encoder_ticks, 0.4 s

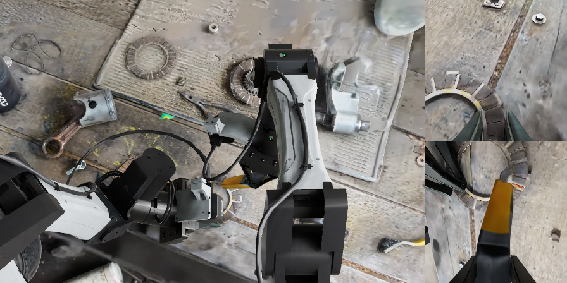R joints 23 138 122 -94 -11 -71, 344 -52 77, -38 5 -92, 92 3 -38, 25. L joints -28 100 25 30 30 27, 264 -6 16, 31 -73 -61, -92 -39 0, 19. Camera 20 -105 1051, 34 14 -93, 38 -93 0
2305,3614,3441,973,1925,1245,25,1726,3187,2337,2386,2388,2350,19

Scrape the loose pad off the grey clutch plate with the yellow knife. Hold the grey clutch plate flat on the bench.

2295,3620,3477,1010,1943,1274,8,1727,3188,2338,2386,2388,2350,5
